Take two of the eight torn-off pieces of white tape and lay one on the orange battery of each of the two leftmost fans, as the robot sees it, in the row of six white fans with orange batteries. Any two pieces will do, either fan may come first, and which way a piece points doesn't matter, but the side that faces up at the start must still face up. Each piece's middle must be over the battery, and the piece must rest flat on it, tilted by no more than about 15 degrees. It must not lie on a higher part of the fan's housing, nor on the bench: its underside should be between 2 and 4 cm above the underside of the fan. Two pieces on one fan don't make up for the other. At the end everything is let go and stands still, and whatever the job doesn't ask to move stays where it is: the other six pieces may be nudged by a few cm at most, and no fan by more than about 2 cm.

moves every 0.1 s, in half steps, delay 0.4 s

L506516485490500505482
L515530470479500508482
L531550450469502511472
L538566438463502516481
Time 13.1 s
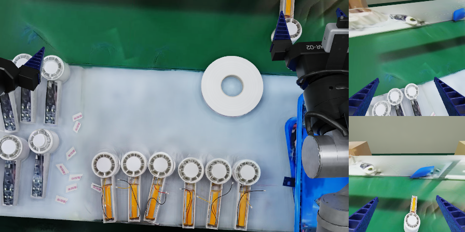C581 R563696330494525597600503506104e563695200 L429699318530556577594496466103e408687208

L545580427456502519473
L546584423452504519481
L543582427452504519472
L535582434450502519481e496482561
L531574447452502519487e495476571
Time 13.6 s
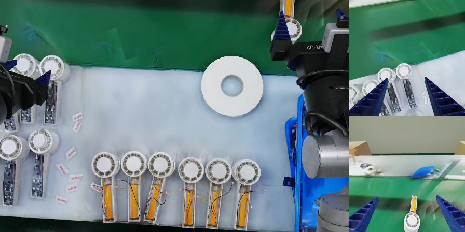C581 R563696330494525597600503506104e563695200 L435712306523577560595497468065e408687211

L519568456456504521495
L515556470461504516500
L512550479467502512500e516478561
L505534489481500508500e500478542
L498524496491500507500
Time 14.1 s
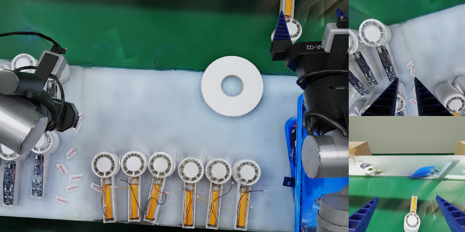C581 R563696330494525597600503506104e563695200 L444733289508598520595499468030e409684225

L500512500
L502504500e495494507
Le492494503
hold
hold
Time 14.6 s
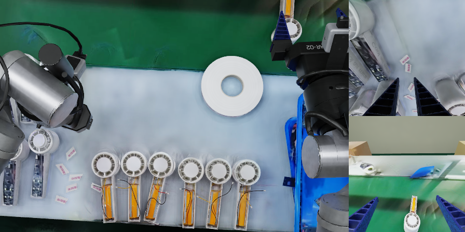C581 R563696330494525597600503506104e563695200 L445742285500600500594500467029e412681235

hold
L500504500
L500510498
L500514496
L499514494e475478509
L502514496e469472515
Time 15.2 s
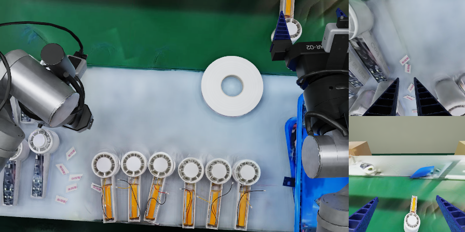C581 R563696330494525597600503506104e563695200 L446743285500600500594500467029e411680236

L494512501500502502500
L500512498
L498512496
L498514496498502500500e485482508
L500514496e483478512
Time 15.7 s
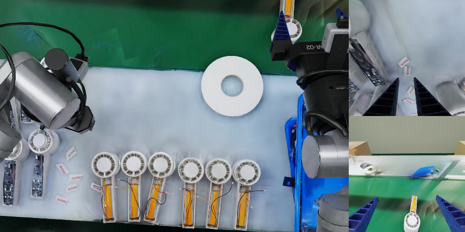C581 R563696330494525597600503506104e563695200 L446746285500600500594500467029e408677237

L496512498
L500512496
L498512496500502500500
L500512496e490490505
L500510496e491486507
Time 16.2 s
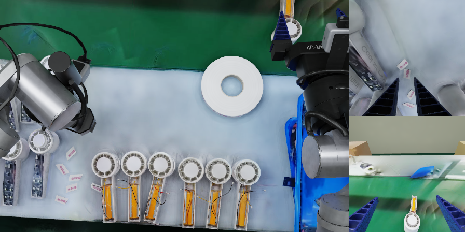C581 R563696330494525597600503506104e563695200 L446748285500600500594500466029e406674238

L498506500
L498506498
L498506500
L498508498
L500508498
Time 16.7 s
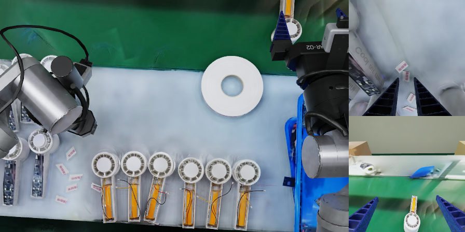C581 R563696330494525597600503506104e563695200 L446751284500600500593500464029e405673239

L502508498e495490507
L500500500
L500500500
hold
hold
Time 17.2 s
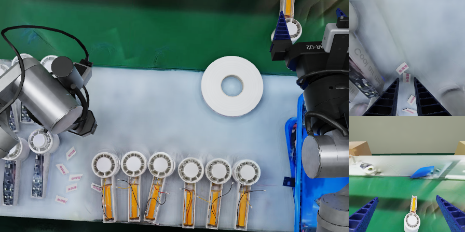C581 R563696330494525597600503506104e563695200 L446752285500600500594500465029e405673239

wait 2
L500504498
L500506500
L500506500500500500479
L500504498500500500479
L499504494500500500489
L499504494
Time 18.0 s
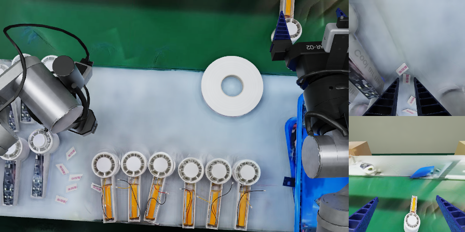C581 R563696330494525597600503506104e563695200 L446752285500600500594500465029e404672240

L497504494
L497504494
L497504494498500500504
L498504496
L498504496
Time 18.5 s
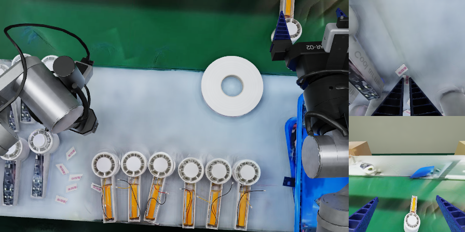C581 R563696330494525597600503506104e563695200 L446752285500600501594500465012e404672240

L498504496
L498504496
L499478492500498500500
L501454488
L513424468502490500500
L524410445502484500500
L541424415502482498500e473478495
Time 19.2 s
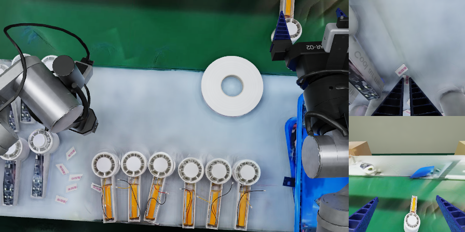C581 R563696330494525597600503506104e563695200 L447751285500600500594500465012e404671240

L547442396502476498500e479484494
L550470384500478500500
L550488384500476500500
L545512397498476498500
L537528416498478498500e511518489
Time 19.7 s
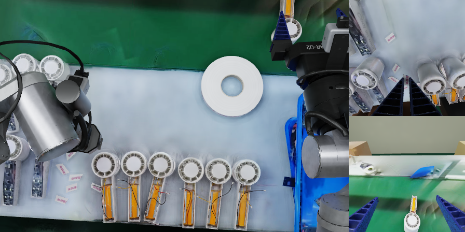C581 R563696330494525597600503506104e563695200 L453734270501600501598500480012e399668239

L524540439498480500500e502504498
L512544465500486502500
L504538483500492502500
L503528488
L500514496e492484515
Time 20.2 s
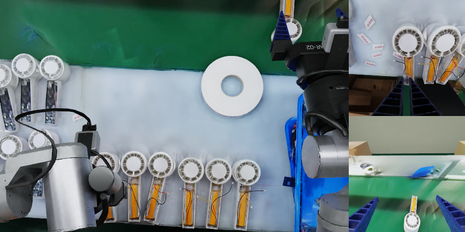C581 R563696330494525597600503506104e563695200 L464735245501600500600499504012e402674234

L500504498e492480519
L496500504
hold
hold
L498506504
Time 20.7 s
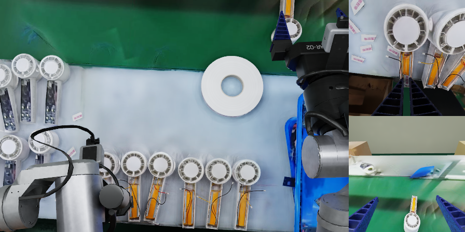C581 R563696330494525597600503506104e563695200 L465742241500600500600500509012e402674234

L501512506
L498510504500500500517
L500504500500500498517e494480521
L500502498500500500511e494480521
hold
hold
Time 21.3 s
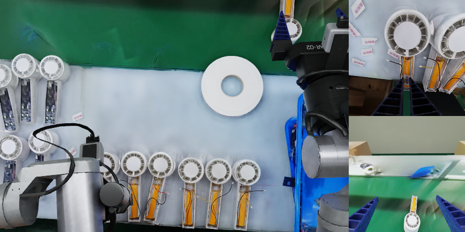C581 R563696330494525597600503506104e563695200 L465743242500600500600500509014e401673235

hold
hold
hold
L499480506
L495460511
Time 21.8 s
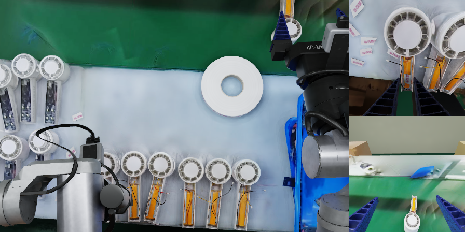C581 R563696330494525597600503506104e563695200 L465744242500600500600500509028e401671238

L483446544502514500500
L473444571502530500500e477422549
L465460604504542500500e477414549
L458478617502552500500
L452500620502558502500
L454514619502562502500
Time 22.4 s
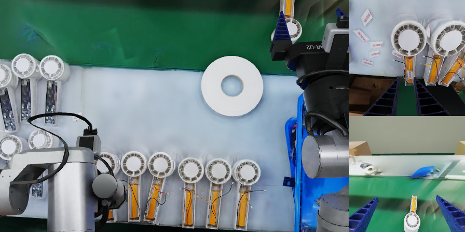C581 R563696330494525597600503506104e563695200 L463736247500600499600500501028e399665241

L457532603500564502500
L461542593500564502500
L471554565498562502500
L477558549500558500500
L485556528500548500500
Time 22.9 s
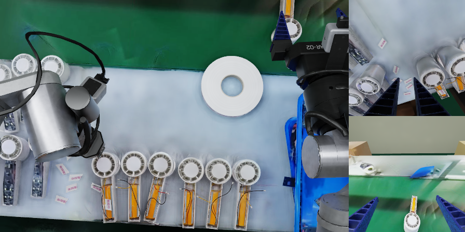C581 R563696330494525597600503506104e563695200 L452734276501600501585500447028e397652249

L490550515500538502500e516526498
L496536502498522502500e512524497
L498526498498506500500
L500514502
L500512498
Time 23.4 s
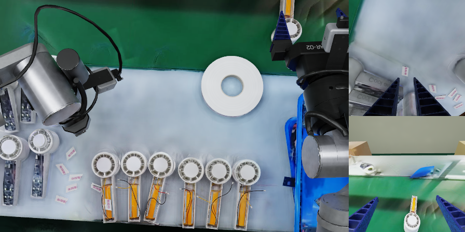C581 R563696330494525597600503506104e563695200 L447747290500600501546501411028e401654252

L500508498
L498504496
hold
hold
hold
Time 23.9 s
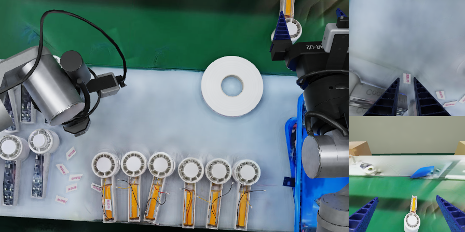C581 R563696330494525597600503506104e563695200 L446752291500600500540500409028e403657252

hold
hold
L500502498
hold
L500502498500500500480
L500502498500500500480
L498502500500500500489
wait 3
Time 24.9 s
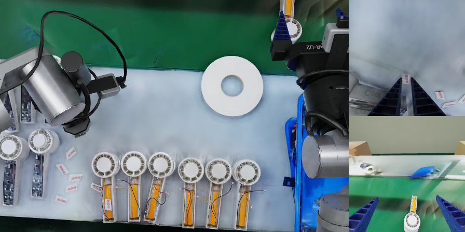C581 R563696330494525597600503506104e563695200 L447752290501600500540500408015e403657252

L498502500500500500504
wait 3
L500478498500498500500
L502452496500496500500
L522420480502482498500
L538404462502468498500
L557418432502460498500
L569434414504452500500
L578462399502448498500
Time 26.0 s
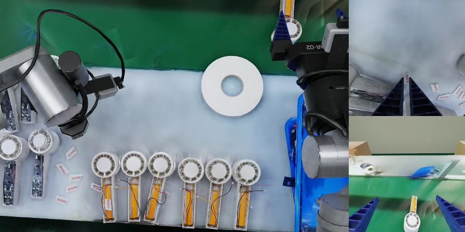C581 R563696330494525597600503506104e563695200 L446746288500600499544499410012e402655252

L581478395502444498500
L575498396500442498500
L572512400500444498500
L559528413498446498500
L551536428498450498500e540538498
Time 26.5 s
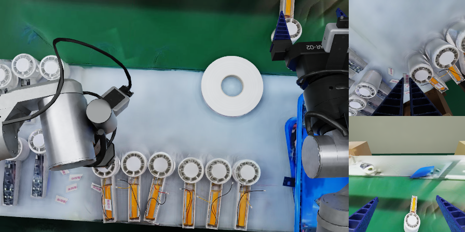C581 R563696330494525597600503506104e563695200 L461731267500600501580501440012e402655252

L531542450498458500500e526518501
L521544472500470500500
L511536487500484500500
L505526493
L502512502e503490512
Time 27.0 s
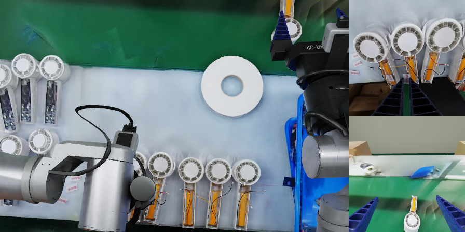C581 R563696330494525597600503506104e563695200 L477737245500600500599500488012e412668250

L502502500e503486514
L501498506
L502498504
L502498504
hold
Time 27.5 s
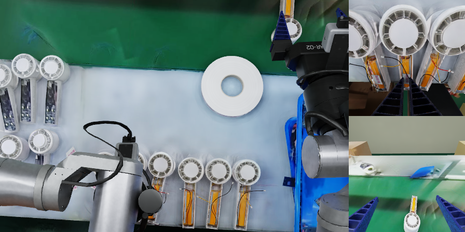C581 R563696330494525597600503506104e563695200 L479744242500600499600500498012e414670249

hold
L500498502502498500517
L500500500502498500517
L500484500500500500511
L500468498e503472526
L503438506e504456538
L500420504
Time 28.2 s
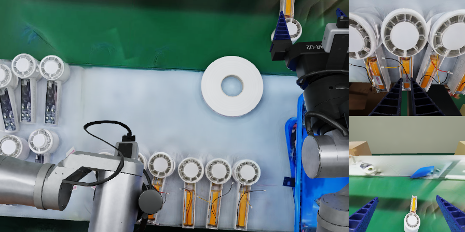C581 R563696330494525597600503506104e563695200 L479743243500600500600500499022e415669251

L503430506
L503448506
L500474504e502462522
L501490506e502470518
L496500502
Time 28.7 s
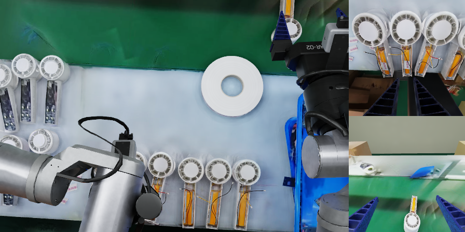C581 R563696330494525597600503506104e563695200 L479731242500600499600500499028e416662256

hold
hold
hold
hold
hold
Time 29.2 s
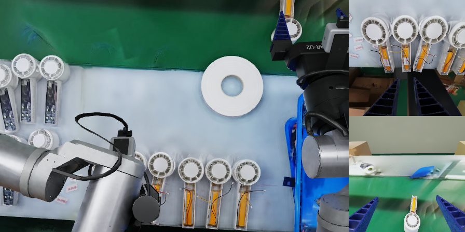C581 R563696330494525597600503506104e563695200 L479726242500600500600500498028e416657260

hold
hold
hold
hold
hold
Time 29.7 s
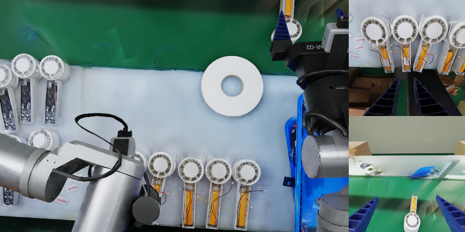C581 R563696330494525597600503506104e563695200 L479726242500600500600500498028e416657260

hold
hold
hold
hold
hold
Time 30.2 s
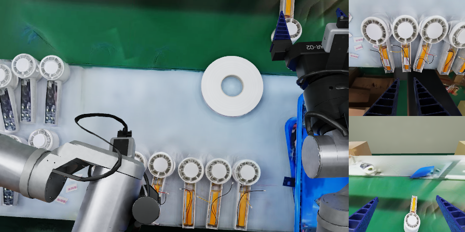C581 R563696330494525597600503506104e563695200 L479726242500600500600500499028e416657260

done
